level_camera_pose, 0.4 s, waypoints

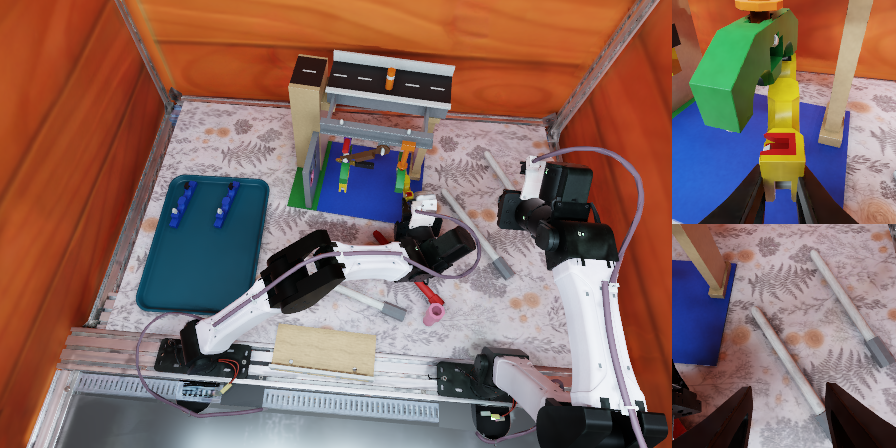R 360 687 416, 5 72 69, 100 1 -8, 41. L 186 829 499, -13 19 97, 99 -2 14, 18. Camera 940, 1 88 47, 100 -2 0
R590672354505572569600501492041 L546707375487519597599498514018

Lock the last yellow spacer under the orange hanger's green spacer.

R590672354505572569600500492042 L546707375486518597599499514000
